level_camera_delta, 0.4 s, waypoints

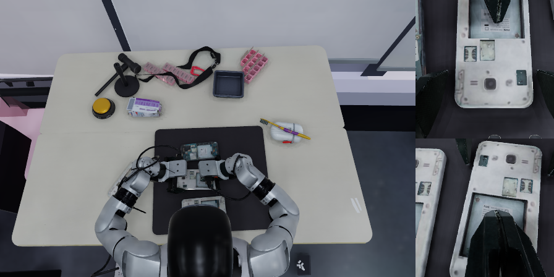R -34 968 255, -69 71 -12, -16 1 99, 0. L -97 970 260, 64 77 -1, -1 -1 -100, 81. Camera 989, -2 92 38, 100 2 0

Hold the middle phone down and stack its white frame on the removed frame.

R499508500501500499500 L500507499500500500471
